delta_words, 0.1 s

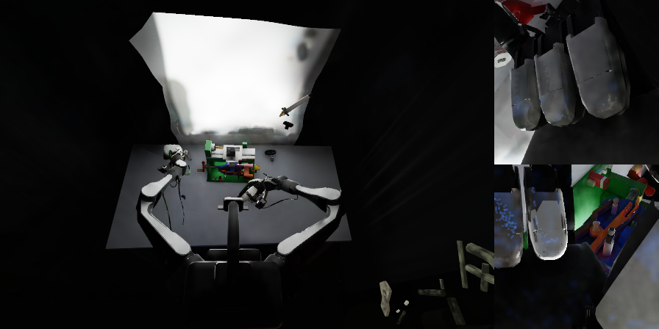R -1 1215 510, -96 0 -28, 15 -84 -52, 89, tips 34 133 70, 39 17 79, 26 76 4, 40 74 -8, 53 73 -26. L -369 1271 752, 28 94 20, -40 -8 91, 32, tips 36 -102 71, 36 -44 73, 20 -73 12, 33 -72 -2, 47 -71 -16. Camera 1301, 2 86 51, 100 -2 0

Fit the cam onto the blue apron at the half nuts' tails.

R right 0 tipaway 0 open 5t500500500i500501500m500500500 L right 1 down 8 away 1 tipaway 0 close 3t500500500i500500500
